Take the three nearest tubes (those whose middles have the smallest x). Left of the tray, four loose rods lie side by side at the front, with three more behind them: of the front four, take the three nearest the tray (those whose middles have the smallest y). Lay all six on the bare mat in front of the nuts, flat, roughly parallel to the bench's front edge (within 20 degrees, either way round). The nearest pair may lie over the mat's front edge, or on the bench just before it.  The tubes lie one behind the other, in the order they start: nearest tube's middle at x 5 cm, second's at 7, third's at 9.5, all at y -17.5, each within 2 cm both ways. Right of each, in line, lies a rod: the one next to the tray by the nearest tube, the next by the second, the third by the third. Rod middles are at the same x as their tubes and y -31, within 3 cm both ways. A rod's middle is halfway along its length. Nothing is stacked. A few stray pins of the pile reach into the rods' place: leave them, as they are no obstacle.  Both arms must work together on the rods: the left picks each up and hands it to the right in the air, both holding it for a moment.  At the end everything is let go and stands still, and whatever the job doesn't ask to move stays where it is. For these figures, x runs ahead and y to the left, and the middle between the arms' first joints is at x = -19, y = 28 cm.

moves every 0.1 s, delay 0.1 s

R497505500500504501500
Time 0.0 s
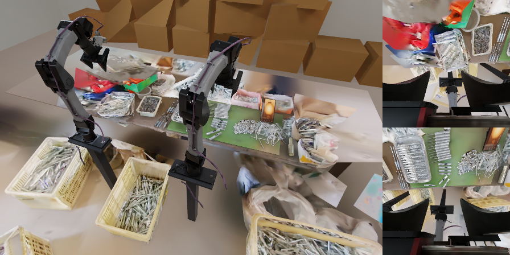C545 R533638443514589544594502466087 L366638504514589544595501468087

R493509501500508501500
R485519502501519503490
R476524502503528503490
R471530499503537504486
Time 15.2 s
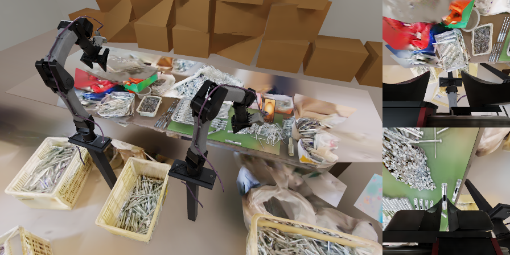C545 R557698435525597498482503402013 L366638504514589544595501468087

R497530485496511500490
R499524487496507500490
R498519487495506500490
R498514487496505500490
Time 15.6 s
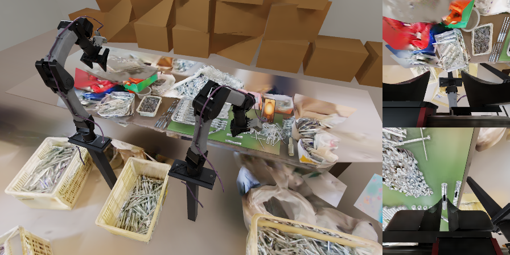C545 R556704435523597496474502404013 L366638504514589544595501468087

R498512488496504499490
R498510488496503499490
R498509488496503500490
R498508488496503500490
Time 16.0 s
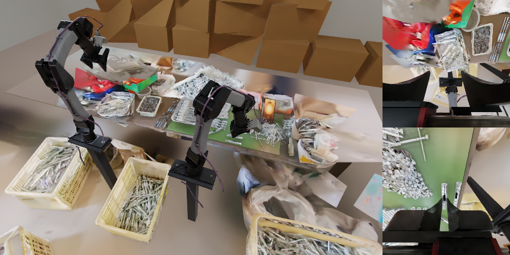C545 R556705435523597495473502404013 L366638504514589544595501468087

R498508488496503500490
R499507490497503499490
R500504494498502499490
R500501496
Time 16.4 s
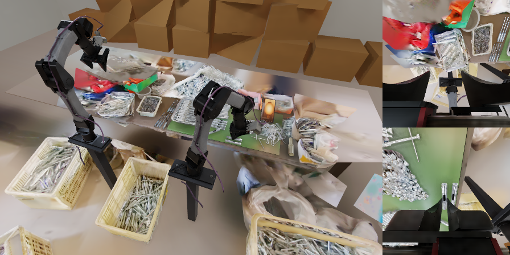C545 R556707432523597492471499404013 L366638504514589544595501468087

R501500499
hold
hold
hold
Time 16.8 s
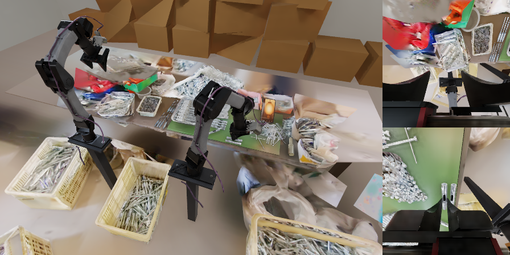C545 R556707432524597491470499405013 L366638504514589544595501468087

R500500500500500500514
R500500500500500500507
R500500500500500500505
R500500500
R503485503504500496500
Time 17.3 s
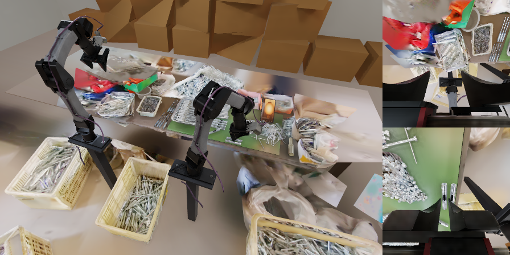C545 R556707432524597491470499405020 L366638504514589544595501468087

R506471506508500492500
R506451514510492489500
R504437522510483488500
R476451528505470493505
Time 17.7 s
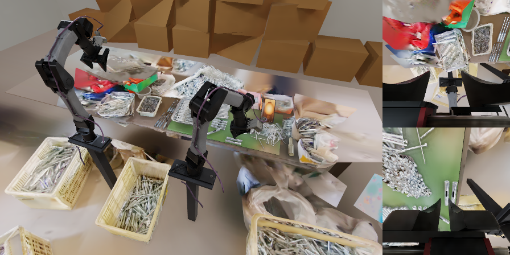C545 R557700433530595497472506404020 L366638504514589544595501468087

R450467534502461496505
R430481540501457498508
R425490541501458499505
R440502531500461500506
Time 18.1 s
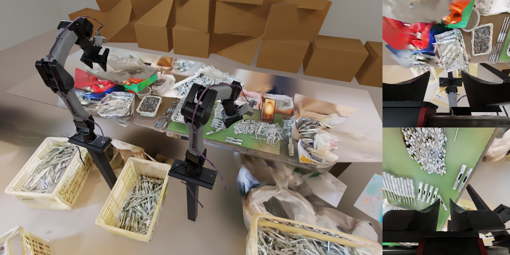C545 R543690443534593512509509401027 L366638504514589544595501468087

R457510522501465499500
R479520508499476501500
R488527500495484503500
R493519498496490503500
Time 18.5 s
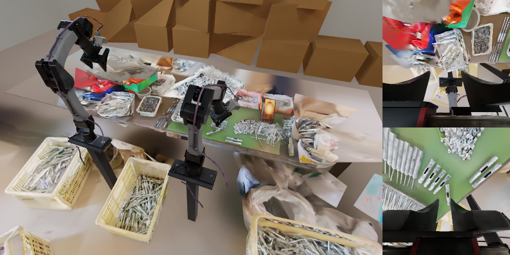C545 R532695449531593521537508407032 L366638504514589544595501468087

R493512499497493503500
R493503501499494503500
R494501503500495502500
R493501504500496502500
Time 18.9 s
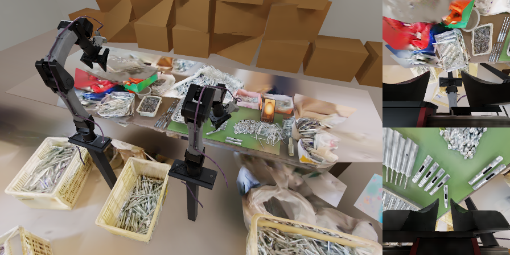C545 R532699448529594519541505409032 L366638504514589544595501468087

R493501504501496502500
R495500503501497502500
R496500502500497502500
R497500501
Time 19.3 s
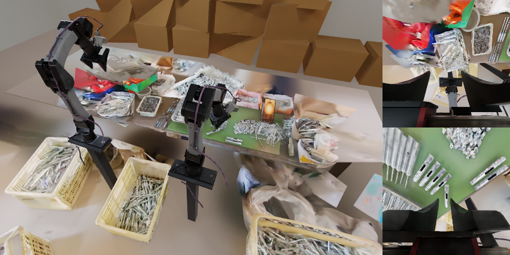C545 R531699449527594520543506410032 L366638504514589544595501468087

R498500501
hold
hold
hold
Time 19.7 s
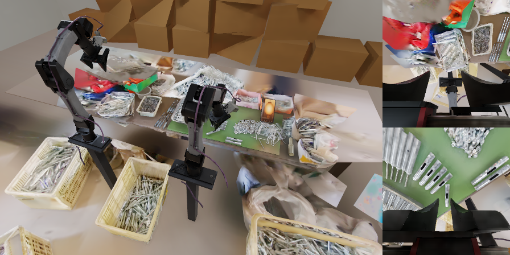C545 R530700449526595519544506410032 L366638504514589544595501468087

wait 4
R501498501
R501498501
R501498502
R501498502
R500505500498500500500
R499513498496500501500
R499518496494500502500
R499519495493501502500
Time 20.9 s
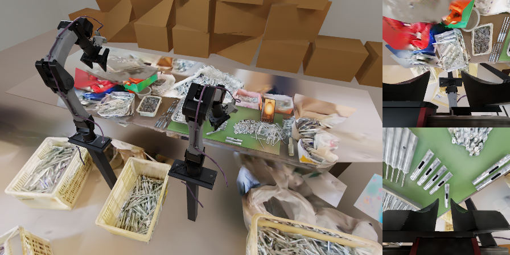C545 R530702448525596516544504410032 L366638504514589544595501468087

R500515496495501502500
R500511497496501501500
R501505498
R502502499
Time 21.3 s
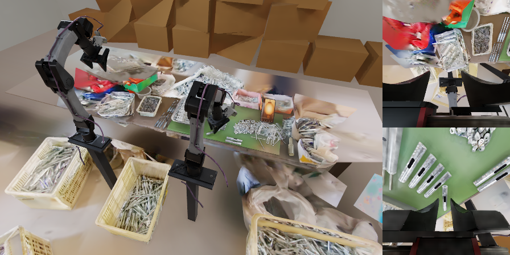C545 R529707447522597510544499410032 L366638504514589544595501468087

hold
hold
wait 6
R501501500500500500468 L508503498
R501502499499500500468 L515506495
